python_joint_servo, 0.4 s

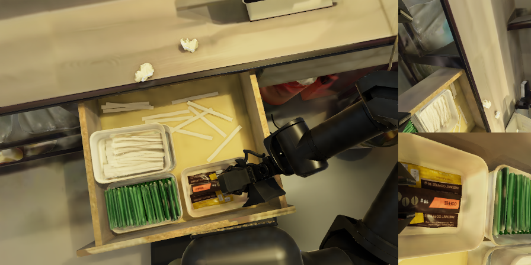R joints 65 -146 -22 -141 -68 4 -8, 198 -54 -128, -6 57 -82, 99 10 0, 33. L joints 52 53 96 -123 34 67 -85, 253 529 180, 69 -43 -59, -50 -86 4, 105. Camera 201 27 772, 19 -4 -98, -20 -98 0
right.servo_j([1.139, -2.555, -0.380, -2.462, -1.187, 0.076, -0.148])
right.gripper.move(0.033)
left.servo_j([0.904, 0.920, 1.680, -2.145, 0.592, 1.165, -1.477])
left.gripper.move(0.105)

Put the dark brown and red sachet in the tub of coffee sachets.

right.servo_j([1.158, -2.558, -0.380, -2.455, -1.178, 0.072, -0.158])
right.gripper.move(0.050)
